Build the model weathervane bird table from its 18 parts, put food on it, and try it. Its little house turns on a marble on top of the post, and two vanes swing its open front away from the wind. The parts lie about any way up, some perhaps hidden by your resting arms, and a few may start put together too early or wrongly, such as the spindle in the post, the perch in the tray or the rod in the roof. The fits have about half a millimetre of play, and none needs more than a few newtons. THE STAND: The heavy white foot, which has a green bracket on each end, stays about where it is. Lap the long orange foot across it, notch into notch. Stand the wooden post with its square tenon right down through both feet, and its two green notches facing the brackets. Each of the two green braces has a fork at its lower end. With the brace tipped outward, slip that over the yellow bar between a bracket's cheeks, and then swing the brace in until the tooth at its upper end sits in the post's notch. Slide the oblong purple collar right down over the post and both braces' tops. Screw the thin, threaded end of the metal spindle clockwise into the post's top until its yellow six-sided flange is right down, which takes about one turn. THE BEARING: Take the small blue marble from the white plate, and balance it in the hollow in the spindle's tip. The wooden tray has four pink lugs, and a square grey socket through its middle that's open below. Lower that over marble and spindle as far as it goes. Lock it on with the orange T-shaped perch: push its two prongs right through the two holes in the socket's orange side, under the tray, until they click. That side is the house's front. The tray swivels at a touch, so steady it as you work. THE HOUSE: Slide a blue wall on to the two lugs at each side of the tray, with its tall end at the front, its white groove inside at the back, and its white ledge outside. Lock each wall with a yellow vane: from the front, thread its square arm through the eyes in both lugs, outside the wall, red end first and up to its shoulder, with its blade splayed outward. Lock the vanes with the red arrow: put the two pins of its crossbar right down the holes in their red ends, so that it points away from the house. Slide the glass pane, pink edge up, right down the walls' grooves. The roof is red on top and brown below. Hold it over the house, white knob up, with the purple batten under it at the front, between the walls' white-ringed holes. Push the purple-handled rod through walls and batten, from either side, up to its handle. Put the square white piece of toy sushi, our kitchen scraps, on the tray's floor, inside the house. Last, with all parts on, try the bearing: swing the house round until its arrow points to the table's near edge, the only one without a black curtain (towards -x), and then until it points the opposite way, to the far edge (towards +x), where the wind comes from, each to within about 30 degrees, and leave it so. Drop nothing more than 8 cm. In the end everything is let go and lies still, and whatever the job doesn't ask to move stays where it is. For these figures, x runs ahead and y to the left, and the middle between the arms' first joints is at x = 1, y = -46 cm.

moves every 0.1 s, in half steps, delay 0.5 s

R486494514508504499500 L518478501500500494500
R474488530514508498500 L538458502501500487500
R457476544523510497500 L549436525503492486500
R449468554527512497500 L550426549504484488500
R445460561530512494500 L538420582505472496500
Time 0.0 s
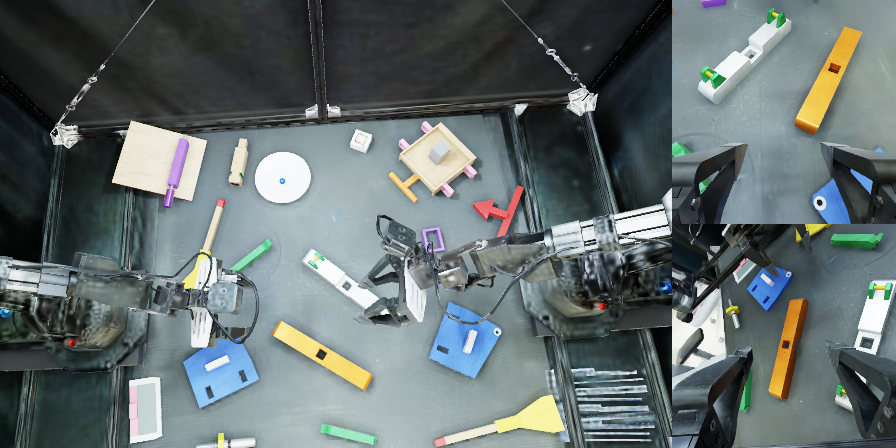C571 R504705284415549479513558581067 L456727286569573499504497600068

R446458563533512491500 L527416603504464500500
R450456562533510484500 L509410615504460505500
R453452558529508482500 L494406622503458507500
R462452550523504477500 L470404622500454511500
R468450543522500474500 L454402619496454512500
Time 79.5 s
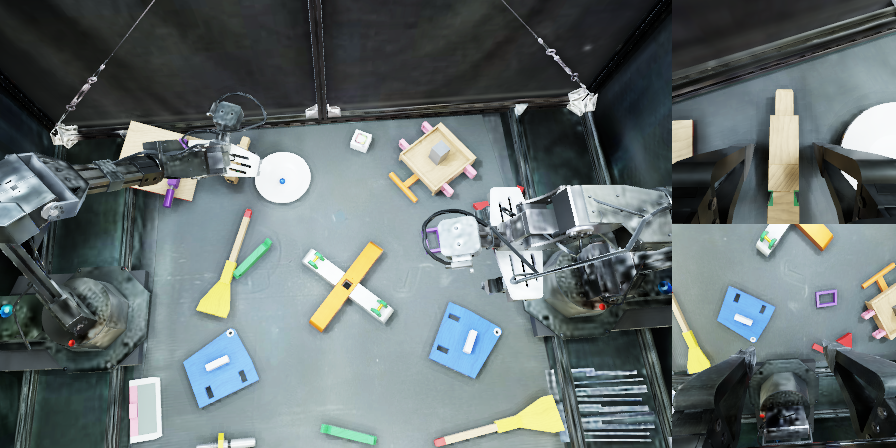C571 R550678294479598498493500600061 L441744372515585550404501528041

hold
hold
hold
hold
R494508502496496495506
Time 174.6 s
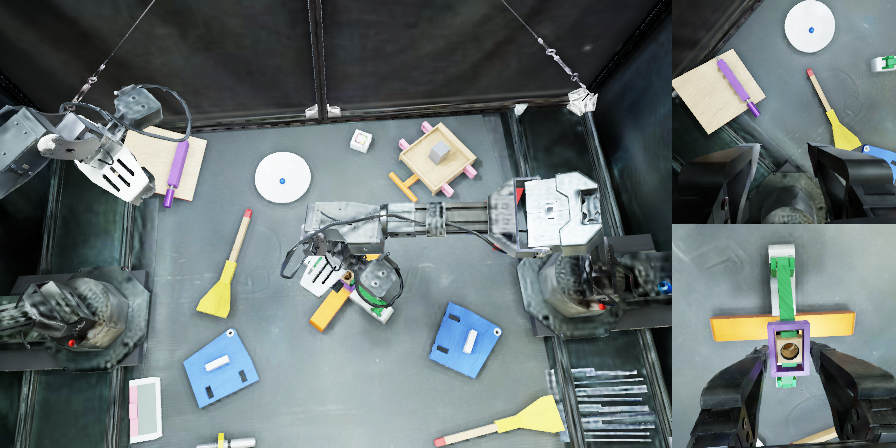C571 R500720299521597485440500420036 L417678329516597518427500568043

R500506500
R500504500
R500504500
R500504500
R500504500
R499504498
R499504498
R500504500500502500532
R500504500500502500532
R500504500500502500527
R499502498500500500508
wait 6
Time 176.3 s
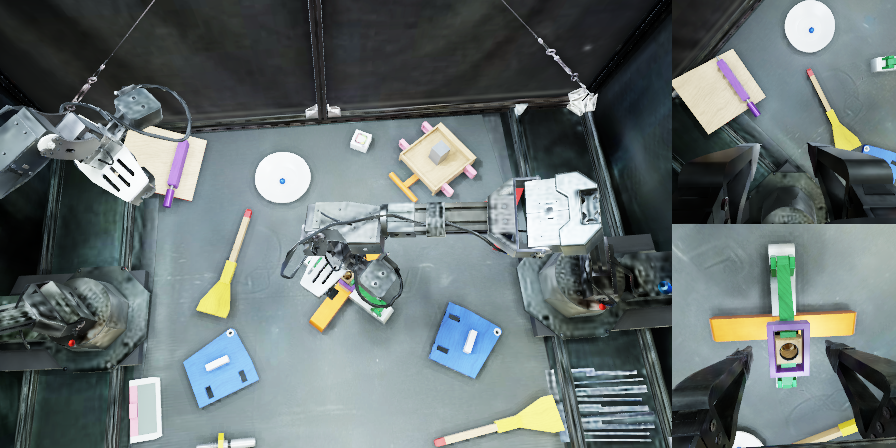C571 R500721299520597485440500420067 L417678329516597518427500568043

hold
R499486503
R493470505
R487446510
R482426514
R471434477513498512479
R460448441525496520479
R450470395533486532487
R445480367536478539500
R444488363534472546500
R448494368531470548500
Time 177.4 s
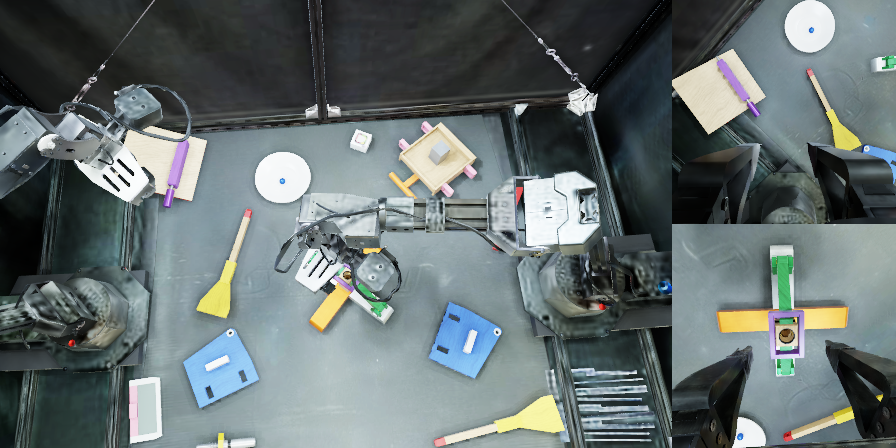C571 R498711300520597487439502421058 L417678329516597518427500568043

R448504374524468548500
R447512377520466548500
R449526376515460548500
R449538376513458547500
R453542381509456542500
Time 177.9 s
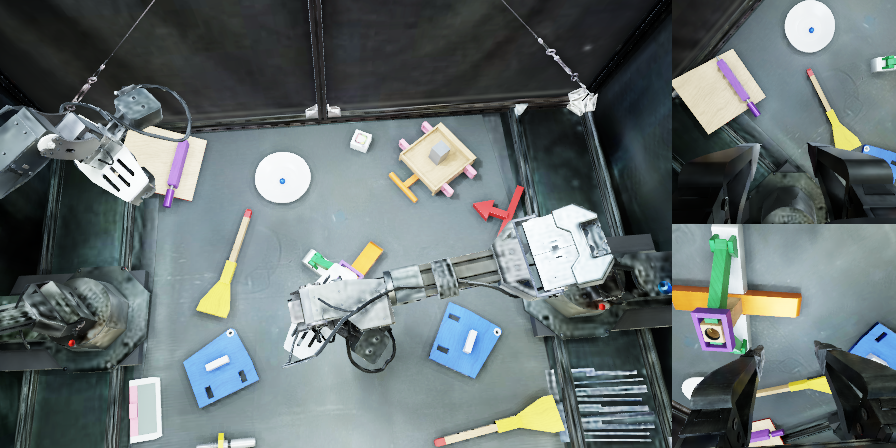C571 R486712275494599513450509414046 L417678329516597518427500568043

R456546384505454539500
R461544395501456534500
R465540404500460530500
R473536418497464525500
R477532427498468520500
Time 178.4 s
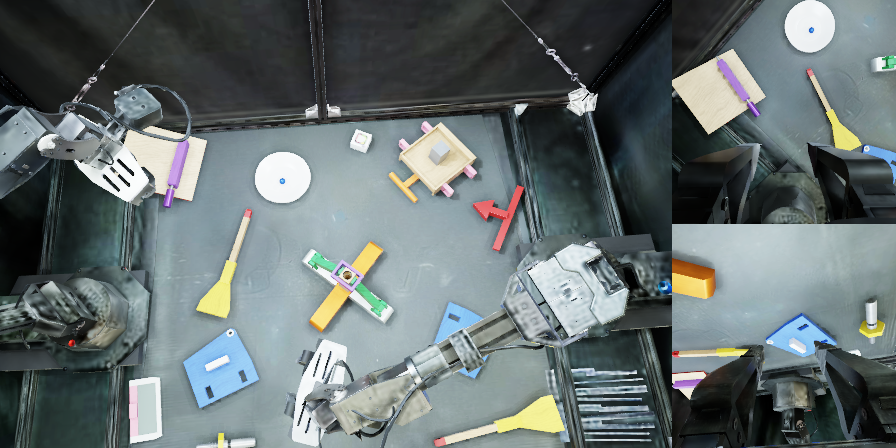C571 R475718249457589516474505404046 L417678329516597518427500568043

R479528448499478513500
R478524463499486509500
R479510474498492505500
R479500481498494505500
R486490486498496505500
